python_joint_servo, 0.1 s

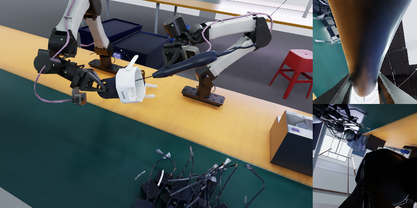R joints 17 120 88 -29 -71 98, 387 8 183, -13 95 -28, -89 -23 -38, 3. L joints -58 43 30 -19 -63 -99, 237 183 243, 96 15 -24, 28 -31 91, 35. Camera 881 421 580, -75 -32 -58, -44 90 7
right.servo_j([0.303, 2.086, 1.539, -0.498, -1.239, 1.712])
right.gripper.move(0.003)
left.servo_j([-1.012, 0.756, 0.518, -0.326, -1.104, -1.727])
left.gripper.move(0.035)

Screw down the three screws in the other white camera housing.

right.servo_j([0.308, 2.088, 1.540, -0.504, -1.243, 1.711])
right.gripper.move(0.000)
left.servo_j([-1.011, 0.757, 0.518, -0.340, -1.103, -1.726])
left.gripper.move(0.000)
